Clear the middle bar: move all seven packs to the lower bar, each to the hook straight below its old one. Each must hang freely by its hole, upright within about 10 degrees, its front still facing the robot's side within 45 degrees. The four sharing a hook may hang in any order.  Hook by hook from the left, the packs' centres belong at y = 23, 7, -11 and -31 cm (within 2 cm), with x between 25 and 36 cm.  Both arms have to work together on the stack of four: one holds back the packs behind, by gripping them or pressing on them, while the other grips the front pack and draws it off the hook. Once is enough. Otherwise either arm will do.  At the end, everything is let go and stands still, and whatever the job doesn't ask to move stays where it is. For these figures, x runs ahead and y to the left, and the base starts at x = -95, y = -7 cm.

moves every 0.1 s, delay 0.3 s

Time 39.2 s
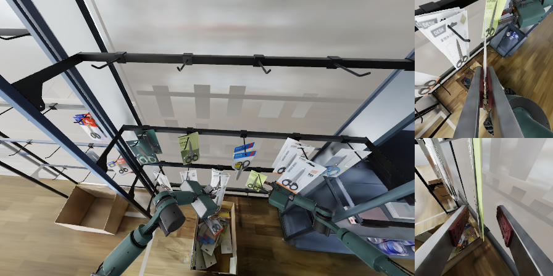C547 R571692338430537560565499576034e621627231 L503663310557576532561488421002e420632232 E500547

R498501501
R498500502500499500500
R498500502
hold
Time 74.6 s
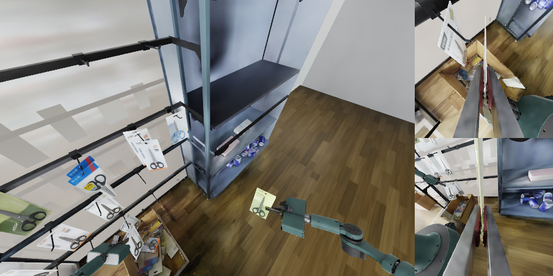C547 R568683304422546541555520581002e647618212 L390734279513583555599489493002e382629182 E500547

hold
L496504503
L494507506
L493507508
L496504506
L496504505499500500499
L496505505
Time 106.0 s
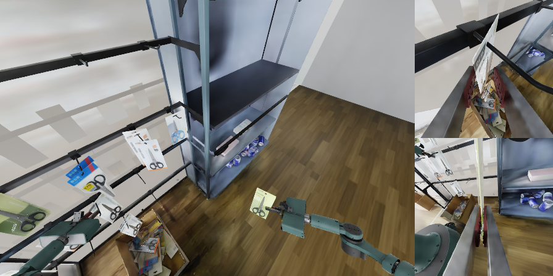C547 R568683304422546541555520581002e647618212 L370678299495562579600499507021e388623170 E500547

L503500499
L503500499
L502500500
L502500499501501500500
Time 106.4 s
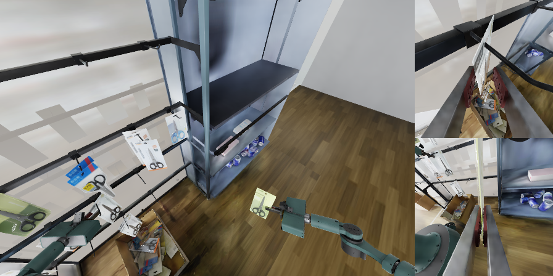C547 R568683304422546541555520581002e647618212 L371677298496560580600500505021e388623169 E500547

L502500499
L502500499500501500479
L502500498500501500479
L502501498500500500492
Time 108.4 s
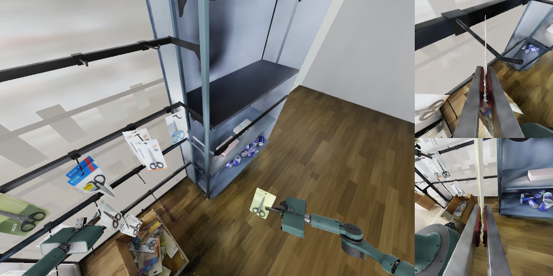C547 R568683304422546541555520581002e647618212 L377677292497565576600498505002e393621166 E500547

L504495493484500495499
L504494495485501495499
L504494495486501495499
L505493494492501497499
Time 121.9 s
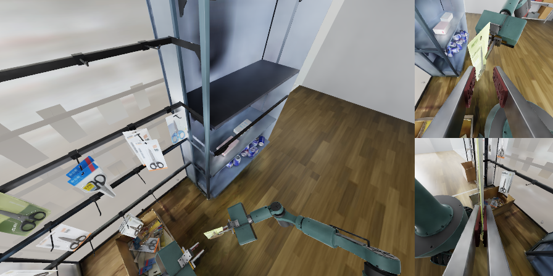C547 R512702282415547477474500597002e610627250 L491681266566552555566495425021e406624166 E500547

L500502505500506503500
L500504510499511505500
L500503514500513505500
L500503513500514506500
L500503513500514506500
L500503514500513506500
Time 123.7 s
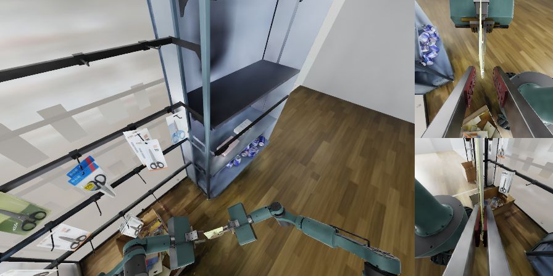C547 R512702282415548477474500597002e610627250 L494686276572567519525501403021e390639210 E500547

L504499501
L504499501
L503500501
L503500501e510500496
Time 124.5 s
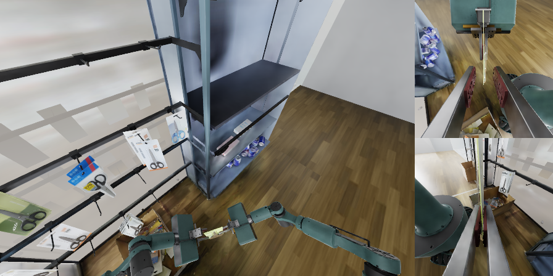C547 R512702282415548477474500597002e610627250 L497685278572567520525502403021e396639209 E500547

L503499501
L502500501
L502500501
L502500501e508500497
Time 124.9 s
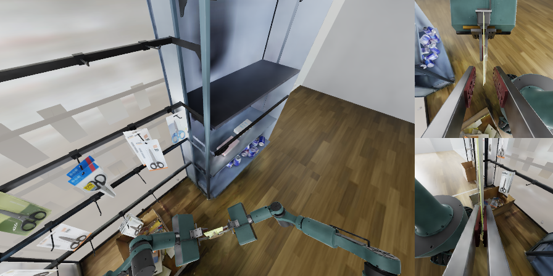C547 R512702282415548477474500597002e610627250 L498685278572567520525502403021e398639208 E500547

L503499501e509500496
L503499501
L502500500
L501500500
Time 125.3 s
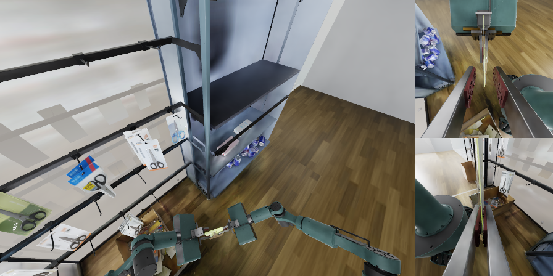C547 R512702282415548477474500597002e610627250 L499685279572567520525502403021e400639208 E500547

L501500500500500500478
L500500500500500500479
L500500500500500500492
hold
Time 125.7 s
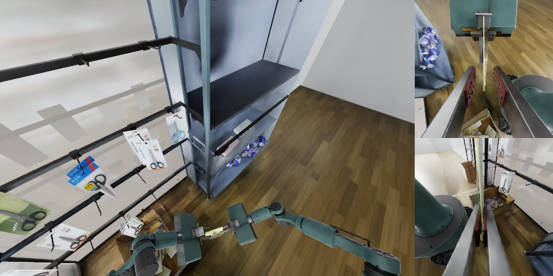C547 R512702282415548477474500597002e610627250 L500685279572567520525502403014e401639208 E500547

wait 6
R500500501500500500529
R500500500500500500529
R500500500500500500518
hold
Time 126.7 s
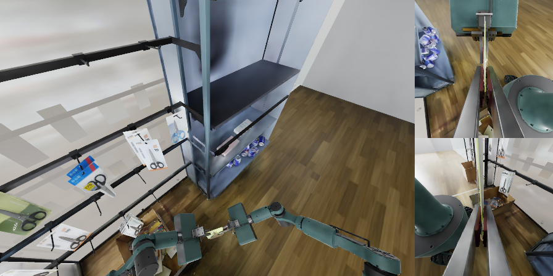C547 R512702282415548477474500597007e610627250 L500685279572567520525502403002e401639208 E500547

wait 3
R504496501
R509492503
R511492503
R510491503
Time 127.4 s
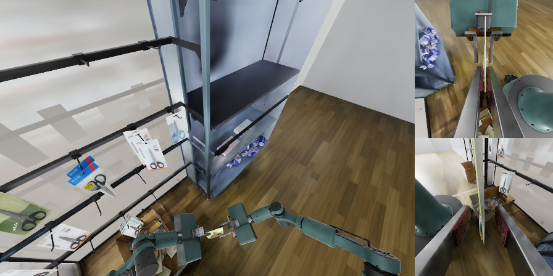C547 R512702282415547477474500597030e611626250 L500685279572567520525502403002e401639208 E500547

R510491503
R511491504
R511491503
R510491503
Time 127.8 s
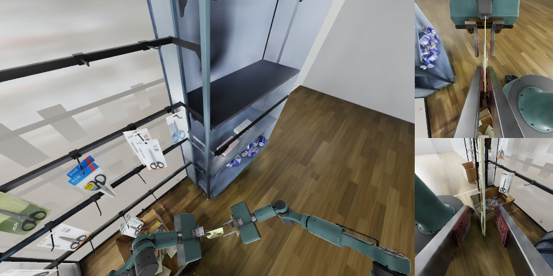C547 R516698283415548477474500597030e616625250 L500685279572567520525502403002e401639208 E500547

R506495502
R502498501
hold
hold
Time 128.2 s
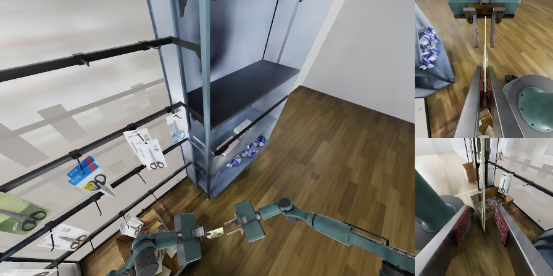C547 R520695284415548477474500597030e620624250 L500685279572567520525502403002e401639208 E500547

hold
L496507503498498500499e498500503
L483527511493492501499e490500508
L464550523488484501499e480500515
L440566537485476501499e471498520
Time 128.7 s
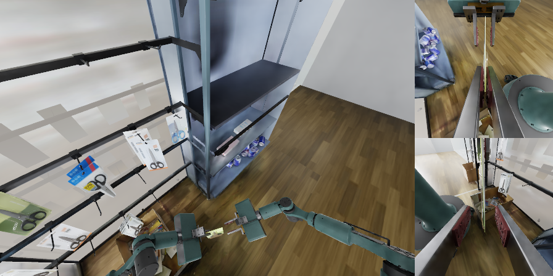C547 R520694284415548477474500597030e621624250 L500685279572567520525501403002e400639208 E500547

L417572548484469501499e467496523
L395569558486463501499e465494525
L383557561489461500499e466492524
L386539555493464499499e471491521
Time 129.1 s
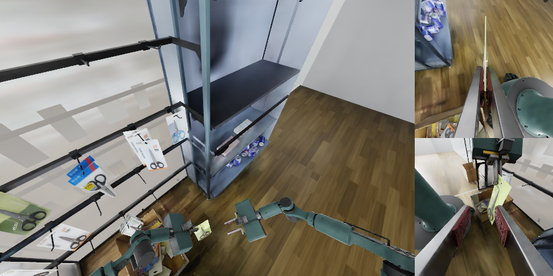C547 R520694284415548477474500597030e621624250 L481709289565572525552482417002e392639213 E500547

L400524545497469499499e476491517
L437511527499481500499e485494510
L475503511500494500499e495498505
L496500503
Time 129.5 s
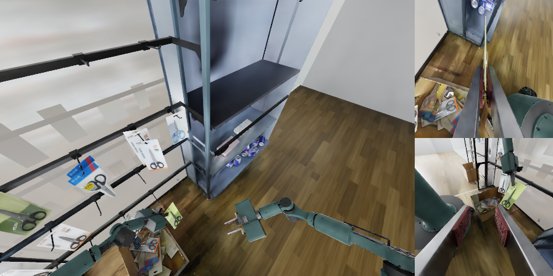C547 R520694284415548477474500597030e621624250 L434732312545577544587472460002e379636222 E500547

hold
hold
hold
L500503504e501500505
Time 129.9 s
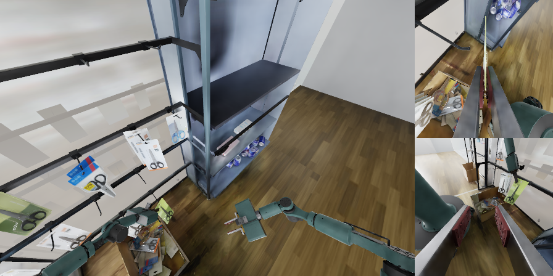C547 R520694284415548477474500597030e621624250 L423734317541578548591471470002e376635225 E500547

L497507510e499497517
L494506513e496496520
L496503508e498497511
L499500503
hold
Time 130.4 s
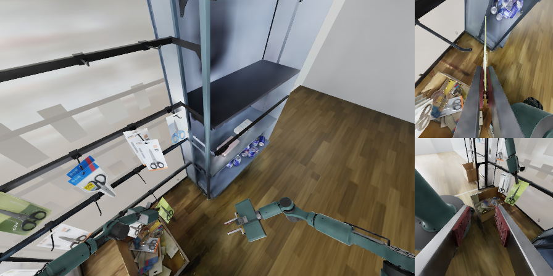C547 R520694284415548477474500597030e621624250 L422736319541577548591471470002e376634228 E500547

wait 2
L499503501
L498505502
L498504503
L499502502
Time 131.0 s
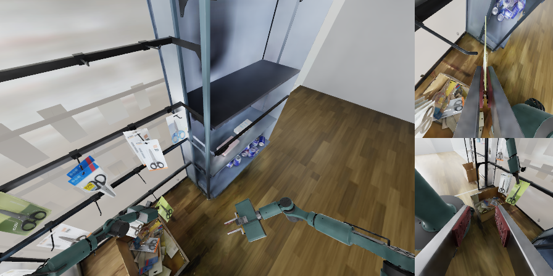C547 R520694284415548477474500597030e621624250 L421736321541577549591471470002e376633231 E500547

L498502502
L498503502501499500499
L498503502e502500504
L498504501
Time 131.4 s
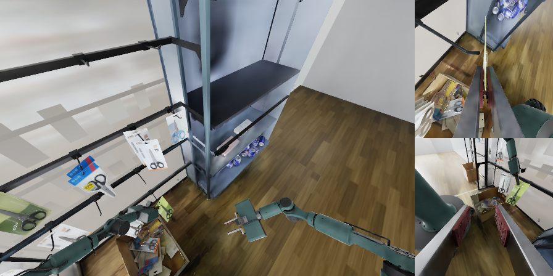C547 R520694284415548477474500597030e621624250 L421738321541577548591471470002e375633234 E500547

L499503502
L499502503
L499501503
L499501502
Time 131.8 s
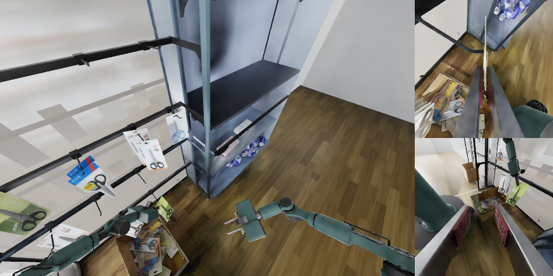C547 R521694284415548477474500597030e621624250 L420739322540577549591471471002e375632235 E500547

L499501501
L499501501
L499502502
L499502502
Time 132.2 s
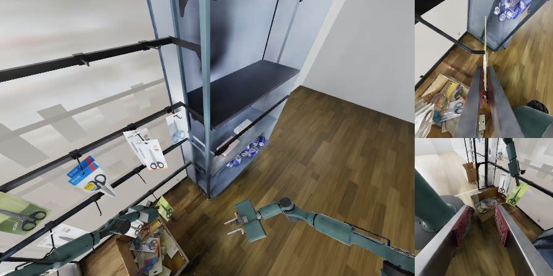C547 R521694284415548477474500597030e621624250 L420740322540577549591471471002e374631239 E500547

L499501502
L498501502
L499501502
L499501502
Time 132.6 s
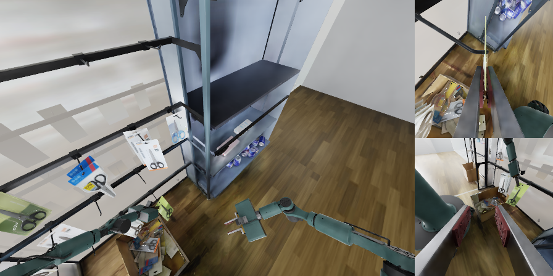C547 R521694284415548477474500597030e621624250 L420741323540577549591471471002e374630242 E500547

L499501502
L498501502
L499501502
hold
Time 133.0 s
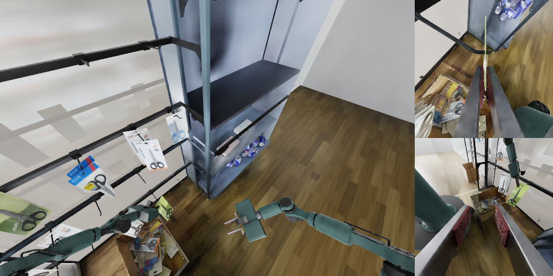C547 R521694284415548477474500597030e621624250 L419742323540577549591471470002e373629245 E500547

Le501502497
Le501503493
hold
hold
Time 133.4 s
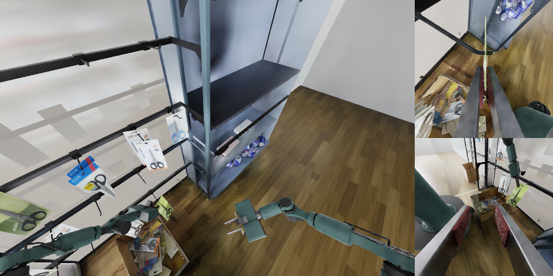C547 R521694284415548477474500597030e621624250 L419742324540577550591471471002e372627249 E500547

hold
hold
hold
hold
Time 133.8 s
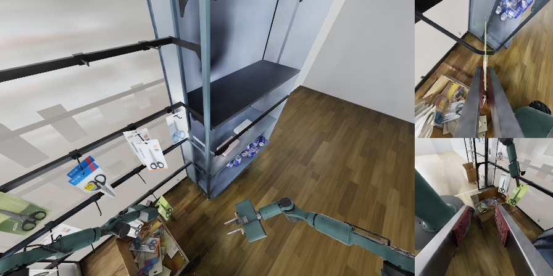C547 R521694284415548477474500597030e621624250 L419742324540577549591472470002e372628248 E500547

hold
hold
L497502502
L495505504
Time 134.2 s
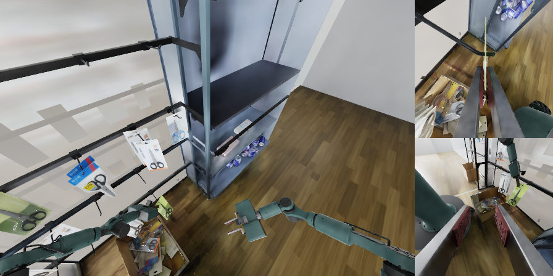C547 R521694284415548477474500597030e621624250 L419742324540577549591472470002e372627248 E500547

L494504507501501503499
L494503508502502505499
L495503505505502508499
L496502504509503512499e533528451
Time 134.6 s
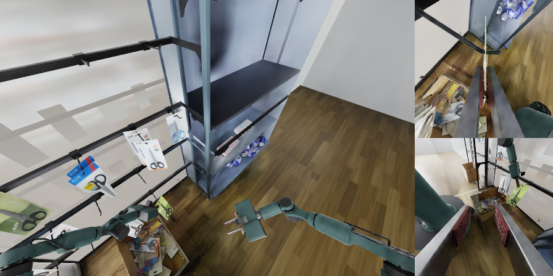C547 R521694284415548477474500597030e621624250 L417744325539577550591472470002e374627250 E500547

L496502501509502512499e543525453
L497504499509503513499
L499502500505501506514
L502501499501500501512
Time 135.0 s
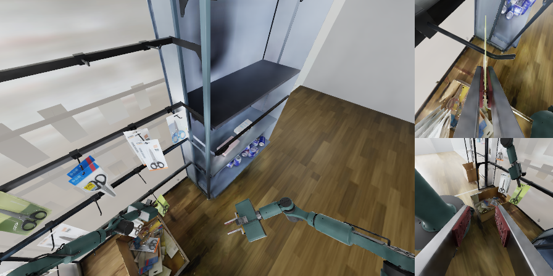C547 R521694284415548477474500597030e621624250 L415745328531577555593489464002e382632241 E500547

hold
hold
hold
hold
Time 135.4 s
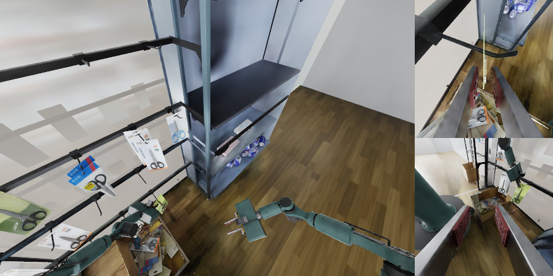C547 R521694284415548477474500597030e621624250 L414745328526576560593498462014e391636235 E500547

L498496496
L496493491
L496493489
L495496486
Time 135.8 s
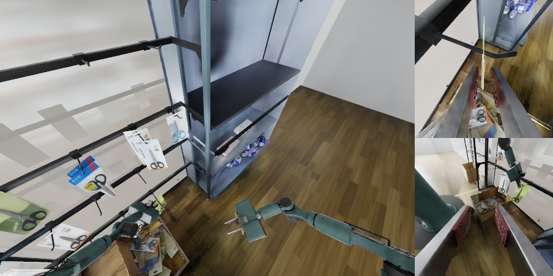C547 R521694284415548477474500597030e621624250 L414744328526576560593498462014e391636234 E500547

L496494488500500500508
L496494488500500500508
L501493488
L504492489
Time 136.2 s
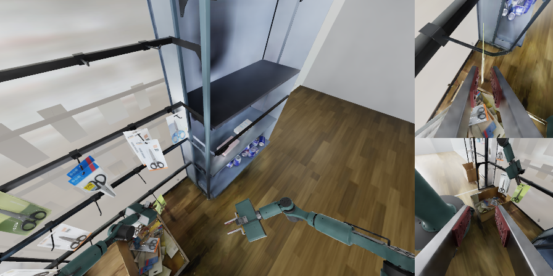C547 R521694284415548477474500597030e621624250 L413741325526575561593499462016e390637226 E500547

L506493490
L508493491
L508493491
L508493491
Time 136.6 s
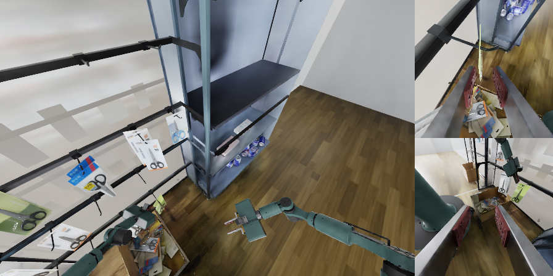C547 R521694284415548477474500597030e621624250 L413737321526575561592499462021e391638219 E500547

L508493491
L508492491
L505496494
L501500498
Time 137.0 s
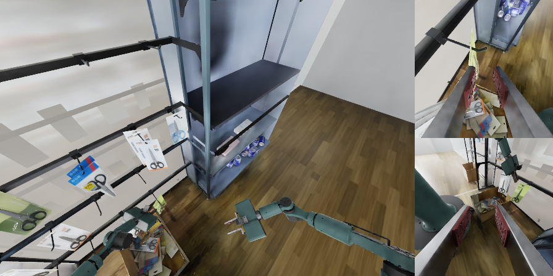C547 R521694284415548477474500597030e621624250 L417734317526575561592499462021e394638213 E500547

hold
hold
L501500500e502500500
L502501497498500500500e502500499
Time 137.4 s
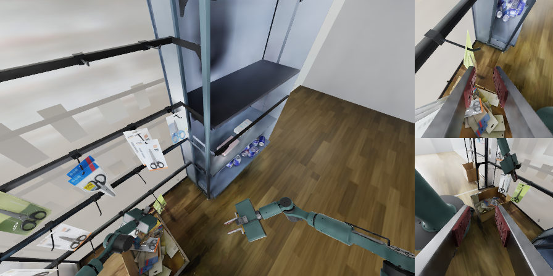C547 R521694284415548477474500597030e621624250 L418733315526575561592499462021e396638210 E500547

L503501495496499500500e501500499
L503501493495499500500e500500498
L503502490494498500500e500500497
L502502488493497500500e501500496
L501501486492497501500e501500496
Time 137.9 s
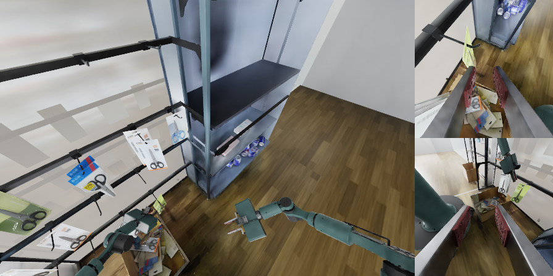C547 R521694284415548477474500597030e621624250 L418733314525578558593497463021e397638209 E500547

L499501485491495501500e501500496
L497500484490493502500e501500495
L494499483490491503500e501500495
L490497483491490505500e501500494
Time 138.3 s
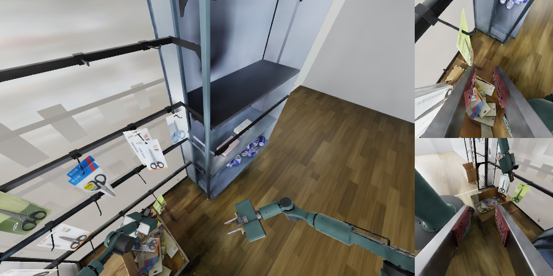C547 R521694284415548477474500597030e621624250 L419734308522584550595493469021e397638208 E500547

L486494482491488506500e501500493
L483491483492486507500e501499493
L479488484494484508500e501499493
L476485485496482509500e501499493
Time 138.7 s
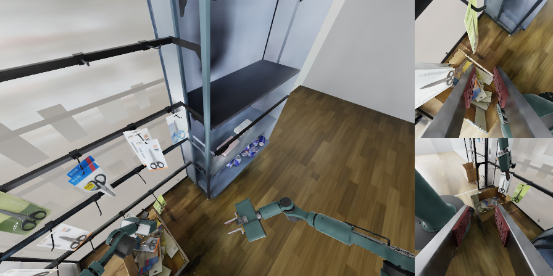C547 R521694284415548477474500597030e621624250 L415733301511591539599495485021e397638206 E500547

L474481485497480510500e502499493
L472477486499479510500e502499493
L470473486501478510500e501499493
L470470486503477511500e501499493
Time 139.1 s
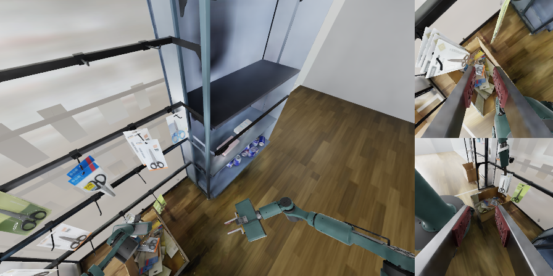C547 R521694284415548477474500597030e621624250 L406727294490594532599507512021e397638203 E500547

L470467486506476511500e502499493
L471465485508475511500e502499493
L473464484509476510500e501499494
L474462484510476510500e501499494
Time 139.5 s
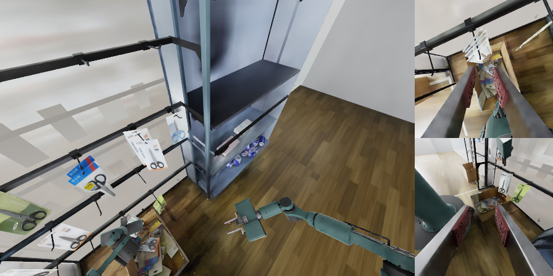C547 R521694284415548477474500597030e621624250 L394717289468591527589520541021e398637200 E500547

L476462482511477509500e502499495
L479463482512478509500e501499494
L481465481512479508500e501499495
L484468482511481507500e501499496
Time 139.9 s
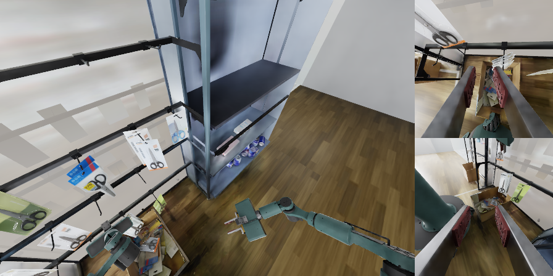C547 R521694284415548477474500597030e621624250 L381699282443579521560523577021e399637197 E500547

L487471482511483507500e502499496
L489474484510485506500e501499496
L491479486508488505500e501499497
L493484489507490504500e501499497
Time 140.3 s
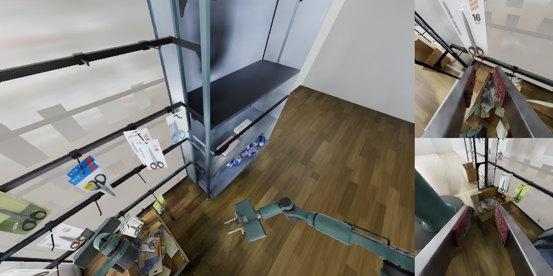C547 R521694284415548477474500597030e621624250 L373684274428568515531512594021e399637195 E500547

L496488491505493503500e500499498
L498493495503496501500e500500498
L499498498e500500499
hold
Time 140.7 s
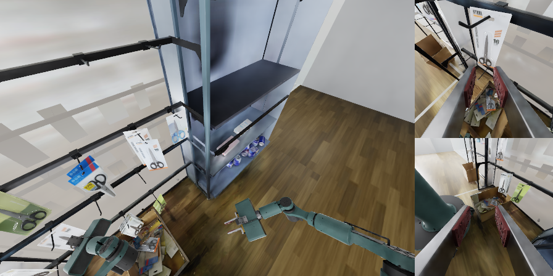C547 R521694284415548477474500597030e621624250 L370676269422562510514502599021e399636194 E500547

hold
hold
hold
L495500503499500500508
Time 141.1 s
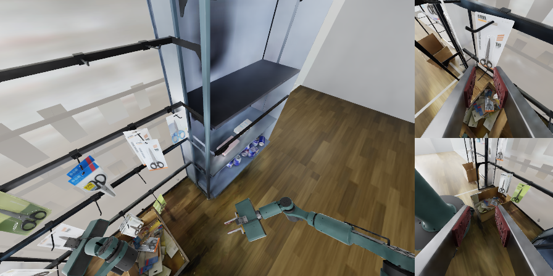C547 R521694284415548477474500597030e621624250 L369675268421561509511500599021e399636194 E500547

L491500507499500499508
L489500508
L489500509500500498500
L489500509
L489499509500501498500
L489499508
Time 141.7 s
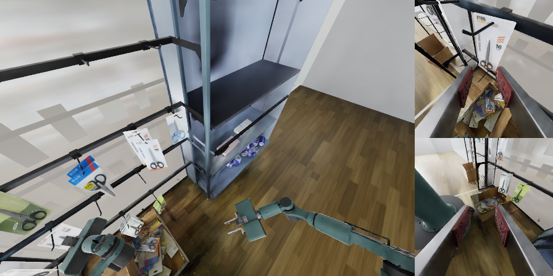C547 R521694284415548477474500597030e621624250 L366675269422562508511501599029e398636195 E500547

L489500508500500499500
L489500509500500498500
L488500509
L488500508500500499500
